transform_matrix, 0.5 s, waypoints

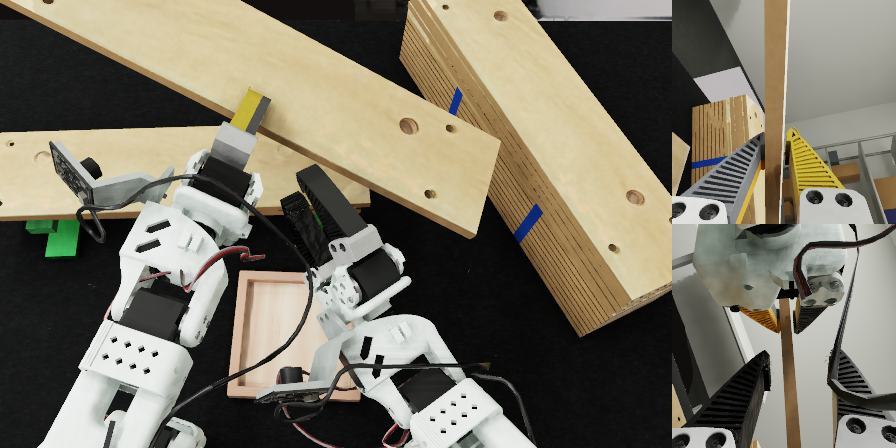R 181 4 214, 80 55 24, -4 -35 93, 26. L 236 37 232, 95 -30 -3, -7 -30 95, 8. Camera -13 -6 573, 43 -3 -90, 0 -100 3
right matrix: -0.601 -0.042 0.798 0.181 0.756 -0.353 0.551 0.004 0.259 0.935 0.244 0.214; gripper: 0.026
left matrix: 0.297 -0.068 0.952 0.236 0.904 -0.301 -0.304 0.037 0.308 0.951 -0.028 0.232; gripper: 0.008

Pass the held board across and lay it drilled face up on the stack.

right matrix: -0.544 -0.038 0.838 0.190 0.810 -0.286 0.512 -0.001 0.220 0.957 0.187 0.206; gripper: 0.025
left matrix: 0.306 -0.060 0.950 0.235 0.907 -0.284 -0.310 0.036 0.288 0.957 -0.032 0.230; gripper: 0.000
